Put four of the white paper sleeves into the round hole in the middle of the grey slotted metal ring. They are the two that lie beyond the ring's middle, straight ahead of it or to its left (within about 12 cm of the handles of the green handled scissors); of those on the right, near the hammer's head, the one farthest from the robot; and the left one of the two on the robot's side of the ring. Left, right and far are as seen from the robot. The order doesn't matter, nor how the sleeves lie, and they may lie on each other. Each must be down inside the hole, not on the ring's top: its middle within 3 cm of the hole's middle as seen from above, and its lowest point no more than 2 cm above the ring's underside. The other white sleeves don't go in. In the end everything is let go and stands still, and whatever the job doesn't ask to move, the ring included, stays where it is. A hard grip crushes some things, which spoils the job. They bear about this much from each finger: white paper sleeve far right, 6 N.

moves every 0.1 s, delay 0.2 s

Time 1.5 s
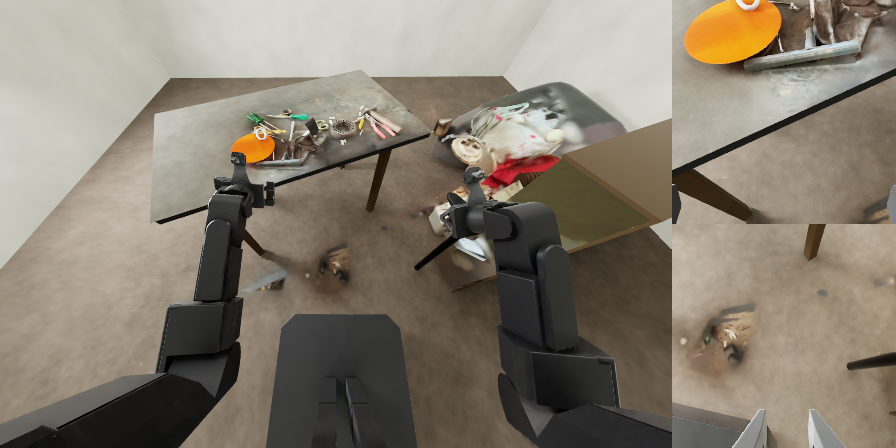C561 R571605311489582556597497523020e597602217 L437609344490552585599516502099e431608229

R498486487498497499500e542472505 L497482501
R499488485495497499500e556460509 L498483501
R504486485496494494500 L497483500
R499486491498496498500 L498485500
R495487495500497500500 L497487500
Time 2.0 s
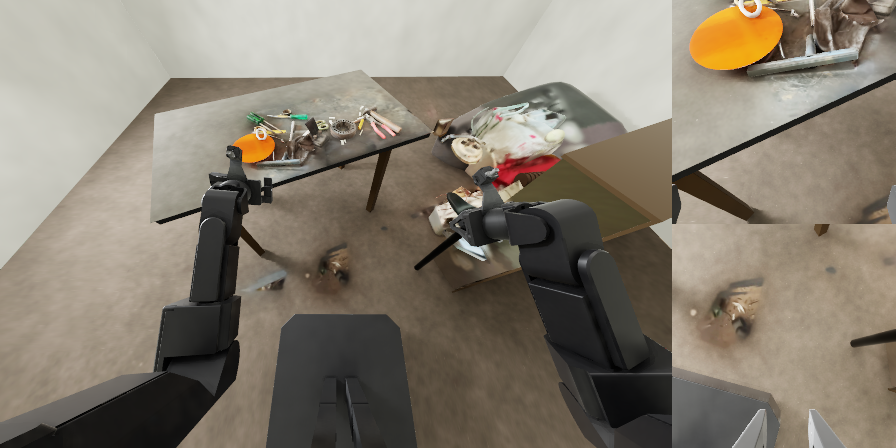C561 R571598302488587548596498527020e615590219 L437605343490552585599516502099e431607229

R500488498501497498500 L498488501
R500490498499497499500e521477512 L497488501
R500490497498496499500e524471516 L498488501
R503488498498496497500 L498489501
R500488497497496498500 L498488501
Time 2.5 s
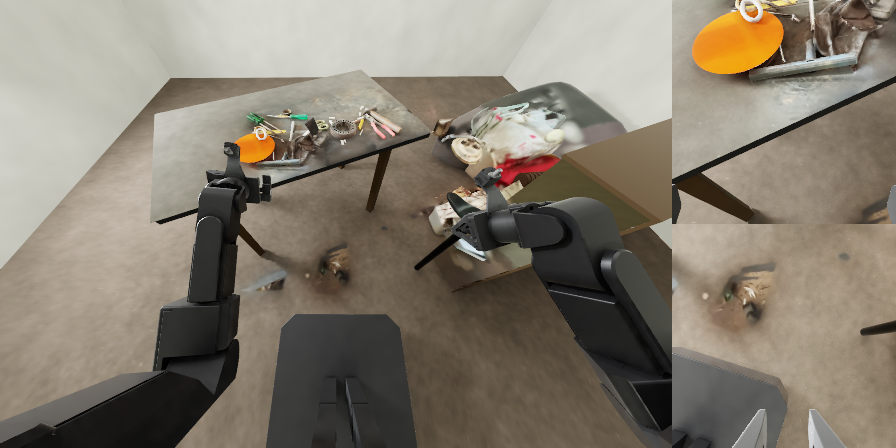C561 R569596298485589542595502531020e624581222 L437602342490552585599516502099e431607230

R498491500499497499500e516476515 L498489501
R503492502502498497500 L498490501
R502494502 L497492501
R499495502 L497492501
R499495502 L498494501
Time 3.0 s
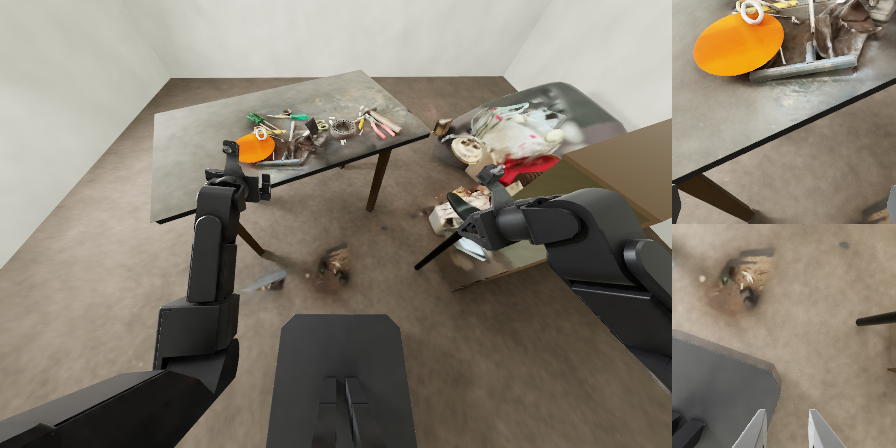C561 R570594296486591538594500534020e632571227 L437601342490552585599516502099e430607230

R499495502 L500497501
R499496502
R500497502
hold
B505500501
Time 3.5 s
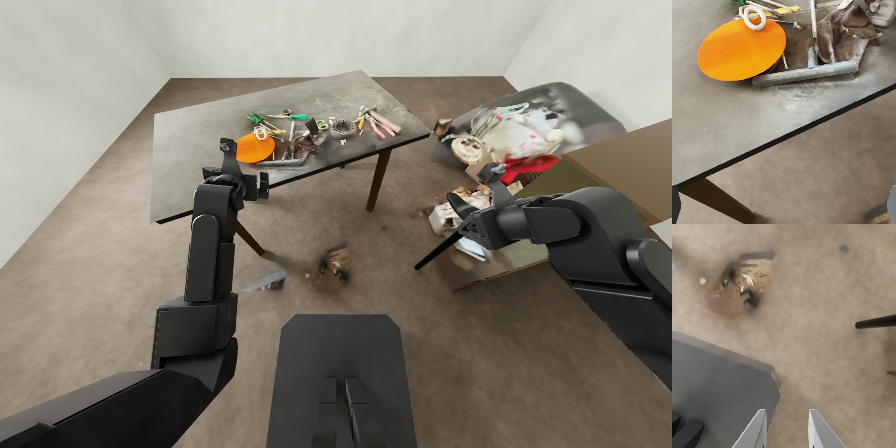C561 R570593297485591539594500535020e632571228 L437600343490551586599516503099e430607231

B510501502
B515501503
B519501502
B520502502
B521502502
B521502503
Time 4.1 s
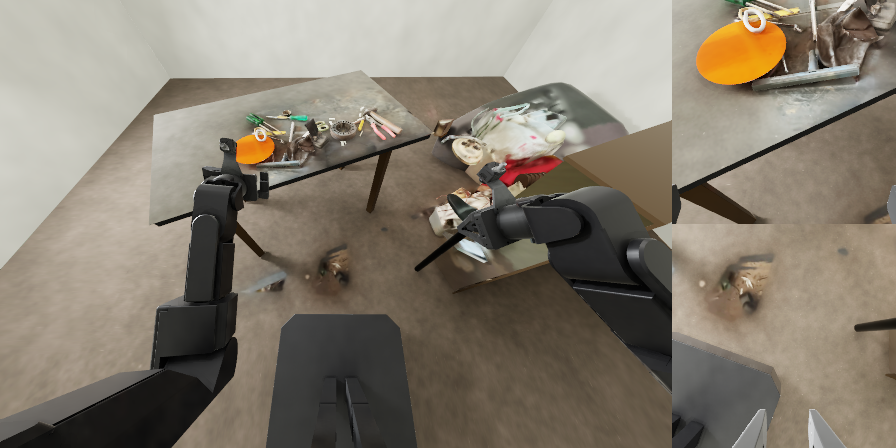C561 R570592297485591539594500535020e632571228 L436600343490550586599516503099e430607231

B521502503
B521502503
B521503503
B521503503
B521503502
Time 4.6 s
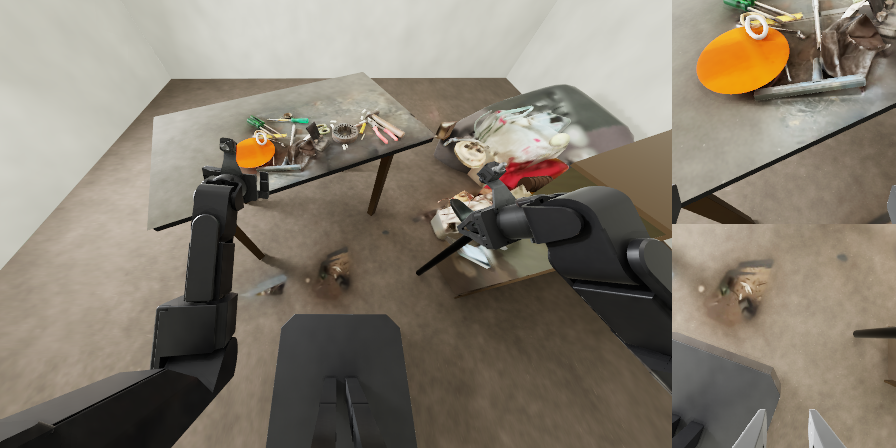C560 R572591301485591539593500536020e635569233 L438598345489550586599516504099e433605233

B521503502
B521502503
B521502503
B521502503
B521503503
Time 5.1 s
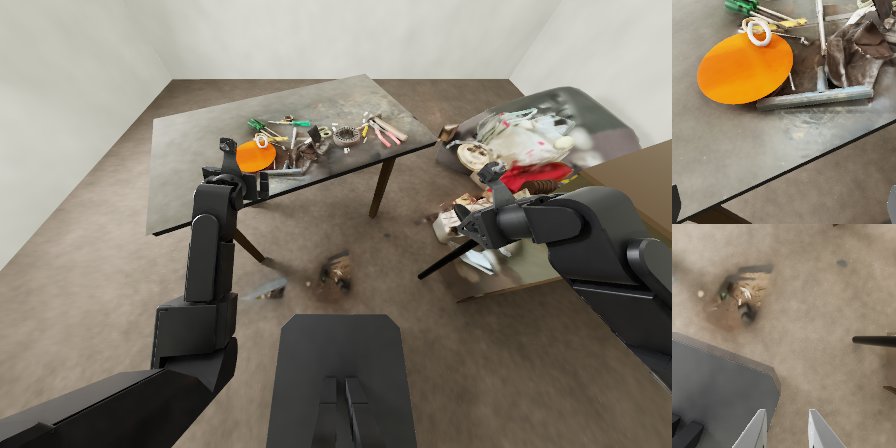C560 R570590301485591539593500536020e633568233 L436597346489550586599516503099e431604234

B521503502
B521503502
B521503503
B521502503
B521502503
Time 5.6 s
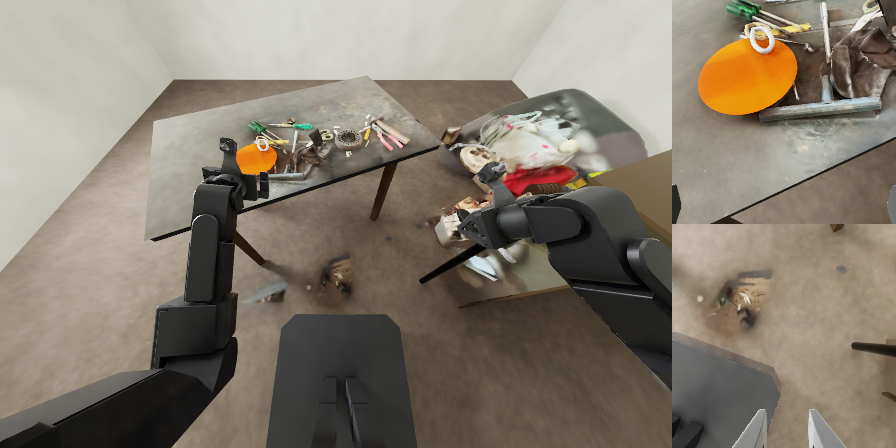C560 R572591300486591540594500534020e633569230 L439598347491550586599516501099e431605235

B521502503
B521502502
B521503502
B521503503
B521503503
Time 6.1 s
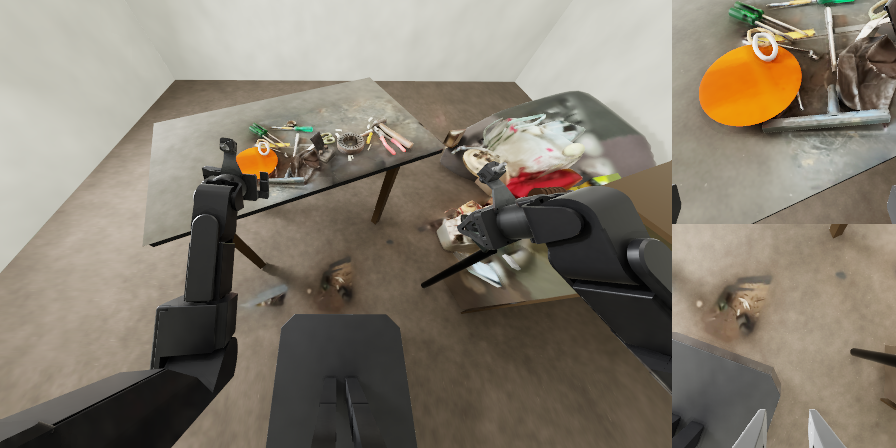C560 R568593302486591539594500534020e630571233 L435599348490550586599516502099e428607236

B521503503
B521502503
B521502502
B521502502
B521502502
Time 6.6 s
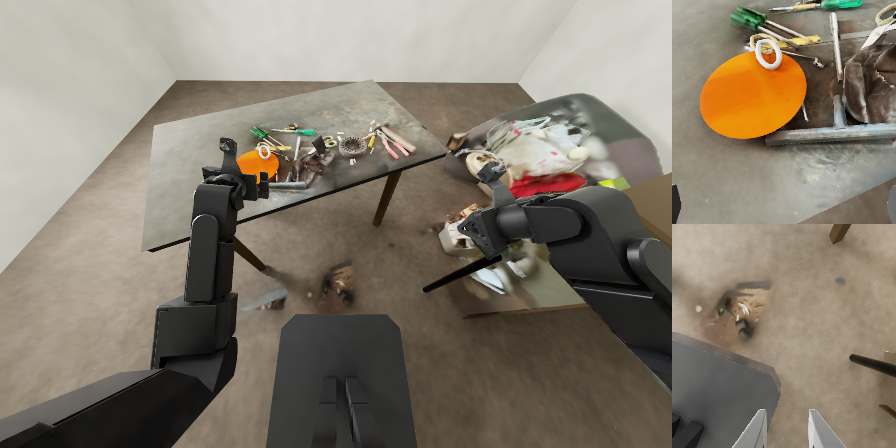C560 R571589303486591540594500534020e632568233 L438596351491550586599516501099e430604239

B521502503
B521503503
B521503503
B521503503
B521503503
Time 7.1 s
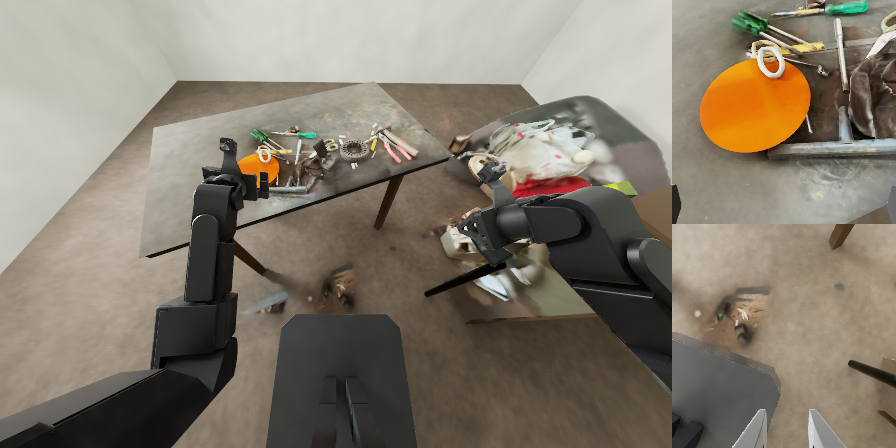C560 R572588303485591539594500535020e634566234 L439595349490550586599516502099e432602237

B521502502
B521502502
B521502503
B521502503
B521503502
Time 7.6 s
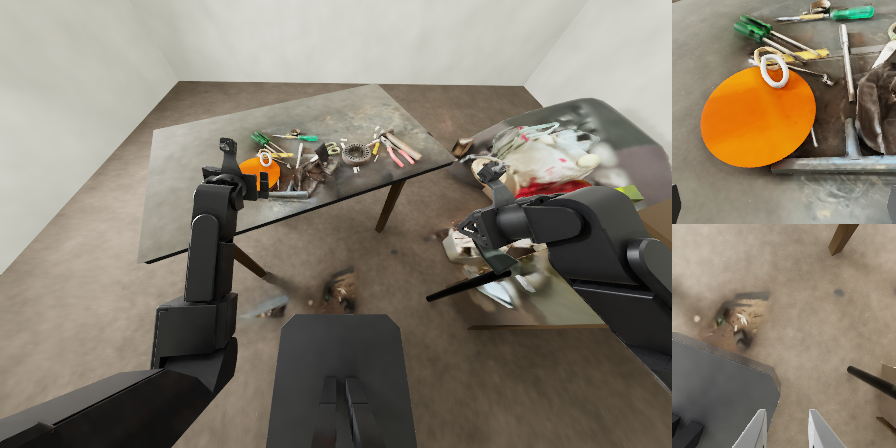C560 R567590302486591539594500534020e628569233 L433597349490550586599516502099e426605236

B521503503
B521503503
B521502503
B521502503
B521502502
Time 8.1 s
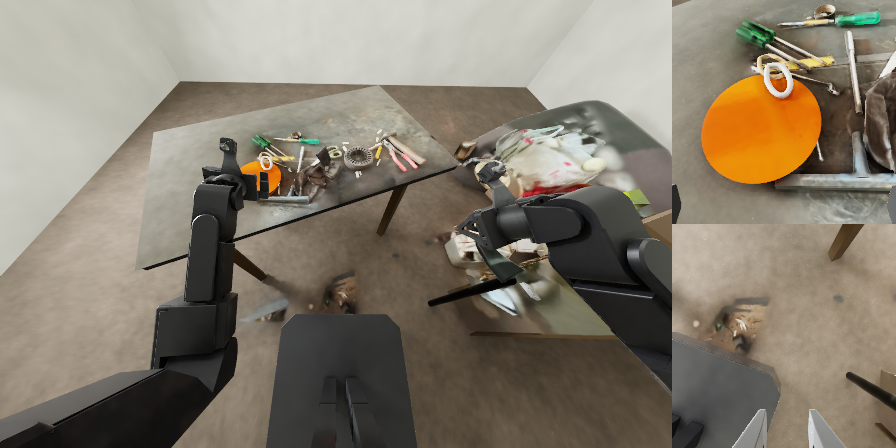C560 R569591300485591539594500535020e631569230 L436598346490550586599516502099e429605233

B521502502
B521503502
B521503503
B521503503
B521502503
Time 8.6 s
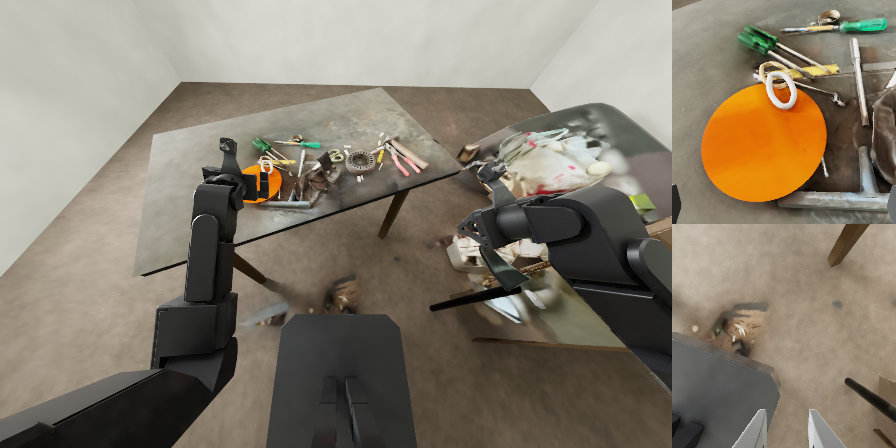C560 R570592300485591539594500535020e633571231 L437599346489550586599516503099e430607234

B521502503
B521502502
B521502502
B521503503
B521503503
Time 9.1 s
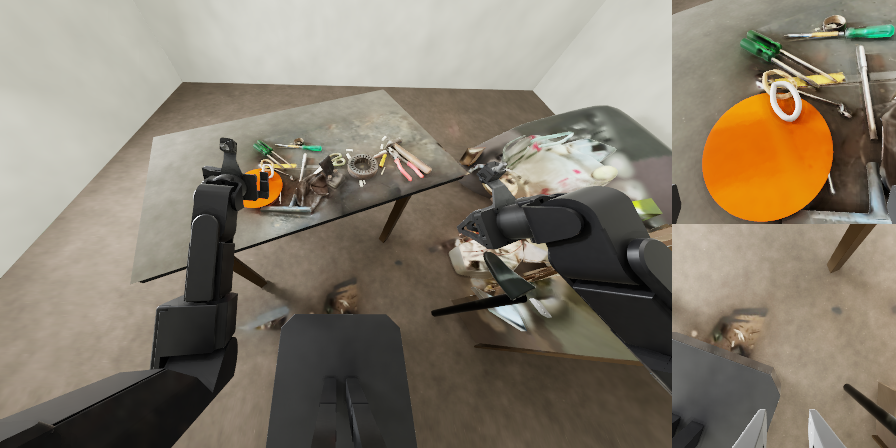C560 R570591301485591539593500536020e633569232 L437598345489550586599516503099e431605233

B521503503
B521502503
B521502502
B521502502
B521502503
